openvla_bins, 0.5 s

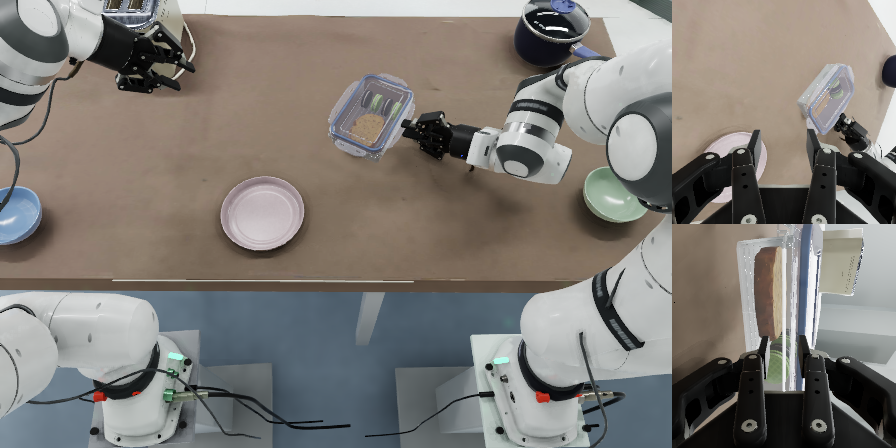R 166 -221 1070, -85 -31 43, -22 -54 -81, 30. L -284 -272 849, 58 12 80, 71 -56 -43, 45. Camera 911, 1 -45 -89

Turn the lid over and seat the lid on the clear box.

158 143 121 128 128 128 86 128 128 128 128 128 128 131
